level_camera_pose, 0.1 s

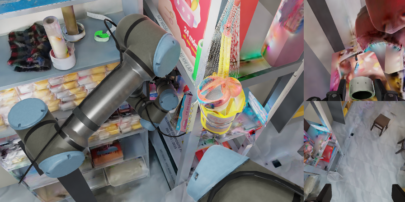R 349 540 194, 35 89 30, 65 0 -76, 88. L 49 1085 888, -5 54 84, 97 21 -8, 46. Camera 1197, 0 82 57, 100 0 0
R587635299535589530565500424088 L512771472495554584597521492046

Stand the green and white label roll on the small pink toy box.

L512767466496555584598519492046
